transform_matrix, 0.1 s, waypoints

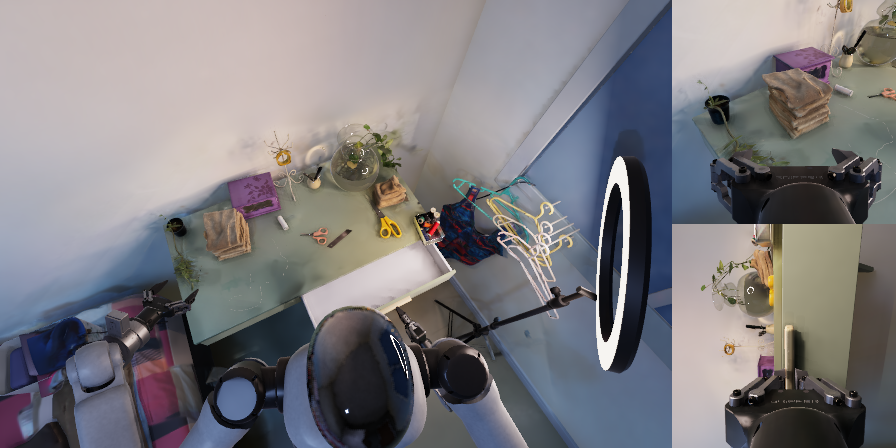R 197 -193 75, 89 46 0, 0 0 -100, 12. L 302 469 232, 77 -30 -56, -36 -93 1, 102. Camera -16 23 1170, 45 -3 -89, -9 -100 -1
right matrix: 0.464 0.001 0.886 0.197 -0.886 0.000 0.464 -0.193 0.001 -1.000 0.001 0.075; gripper: 0.012
left matrix: 0.527 -0.355 0.772 0.302 -0.190 -0.935 -0.300 0.469 0.828 0.012 -0.560 0.232; gripper: 0.102

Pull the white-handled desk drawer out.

right matrix: 0.468 0.001 0.884 0.191 -0.884 0.000 0.468 -0.195 0.001 -1.000 0.001 0.076; gripper: 0.000
